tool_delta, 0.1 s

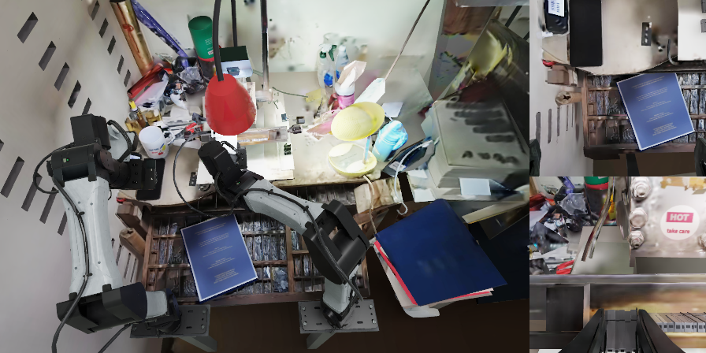R -121 705 571, -9 32 94, 100 2 9, 21. L -334 652 422, -3 89 46, 100 2 3, 98. Camera 850, -2 84 54, 100 2 0

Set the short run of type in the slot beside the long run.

R502497506502499500497 L500500500500500500501
